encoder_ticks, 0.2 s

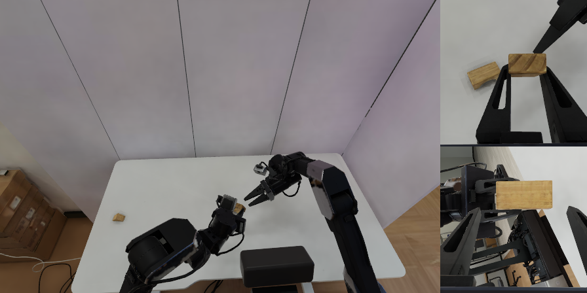R joints 18 145 -112 62 68 -11, 357 -58 170, -29 88 -38, 23 -32 -92, 83. L joints -51 121 -39 -59 16 -17, 331 -12 162, 76 -52 -40, -50 -85 15, 29. Camera -57 80 892, 69 -5 -72, -6 -100 0
2249,3698,778,2749,2827,1922,83,1467,3426,1603,1381,2225,1859,29

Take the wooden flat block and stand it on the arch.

2199,3693,785,2759,2808,1915,83,1467,3438,1543,1464,2253,1837,0
